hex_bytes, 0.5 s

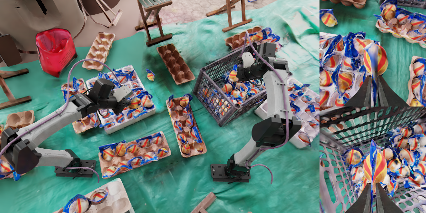R 421 685 549, -8 86 50, 98 -3 20, 5. L -139 745 416, 60 70 38, 58 -6 -81, 7. Camera 966, 2 88 47, 100 -2 0

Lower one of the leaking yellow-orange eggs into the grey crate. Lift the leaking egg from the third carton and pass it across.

76CA4CAB97FC773828F889D89369E85DE97B9A1F41
